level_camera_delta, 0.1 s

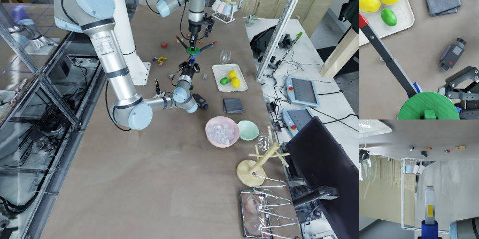R 78 740 981, 26 -2 97, -97 0 26, 20. L 81 658 988, -1 100 -1, -26 -1 -97, 12. Camera 1009, 0 82 58, 100 0 0

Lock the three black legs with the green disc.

R500500500500500500480 L500504500500500500488
